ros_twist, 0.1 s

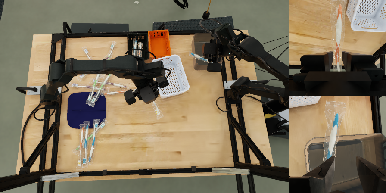R 183 -307 143, 39 32 -86, 92 -11 37, 26. L -42 -32 168, -31 -35 -88, 38 -90 22, 17. Camera -270 3 1027, 26 -1 -96, -3 -100 0

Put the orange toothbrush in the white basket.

right_twist: {linear: {x: 0.000, y: 0.000, z: 0.000}, angular: {x: 0.00, y: 0.00, z: 0.00}}
right_gripper: {position: 0.026}
left_twist: {linear: {x: 0.152, y: -0.177, z: 0.017}, angular: {x: -0.58, y: 0.50, z: 0.40}}
left_gripper: {position: 0.000}
